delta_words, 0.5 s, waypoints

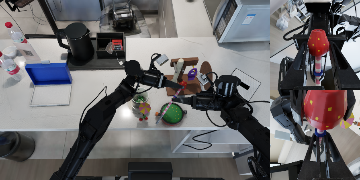R 149 638 307, -95 24 19, 30 85 43, 7. L 166 610 350, 94 -9 -34, -25 -84 -48, 29. Camera 918, 0 88 48, 100 0 0

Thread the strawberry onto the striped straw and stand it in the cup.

R right 19 up 18 away 23 ccw 1 close 7 L down 1 near 1 tipaway 0 close 3
